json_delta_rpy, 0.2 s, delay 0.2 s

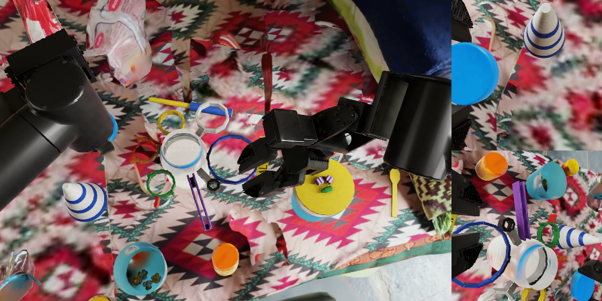R 360 -81 150, 4 65 -76, 100 -5 0, 22. L 525 178 130, -1 0 -100, 95 32 -1, 77. Camera 158 6 865, 34 -8 -94, -23 -97 0

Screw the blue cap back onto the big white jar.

{"right": {"position": {"x": 0.3, "y": 2.7, "z": -3.2}, "grip": 0.26}, "left": {"position": {"x": -2.5, "y": -4.0, "z": 10.2}, "rotation": {"roll": -0.2, "pitch": 0.4, "yaw": -1.0}, "grip": 0.44}}
